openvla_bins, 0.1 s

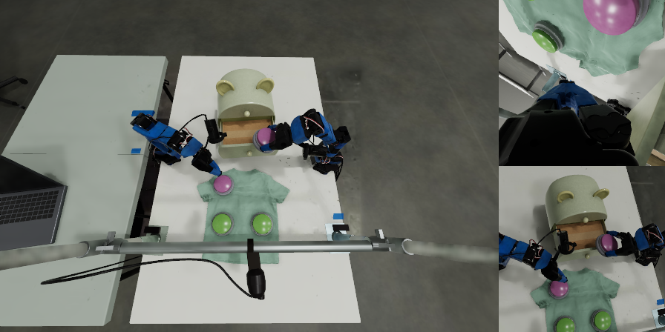R 49 -69 499, -72 32 62, -19 77 -61, 75. L -106 11 553, 67 58 47, 2 -65 76, 0. Camera 671, 1 -33 -94

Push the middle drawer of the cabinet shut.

129 136 124 128 125 121 100 128 128 128 128 128 128 0
